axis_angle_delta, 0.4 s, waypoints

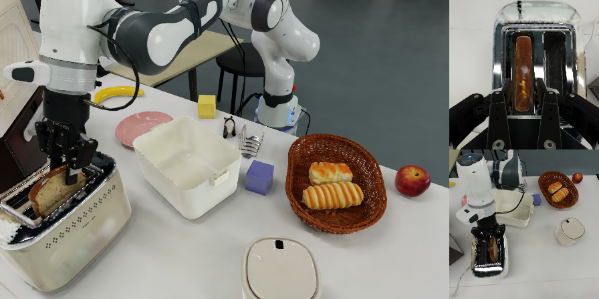R 855 -31 212, 42 4 -91, 11 -99 1, 40. Camera 1011 460 626, -62 -44 -65, -58 81 0

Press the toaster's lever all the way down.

position: 0.1 0.0 0.1; rotation: -0.37 -0.88 0.29 0.1; gripper: 3.9
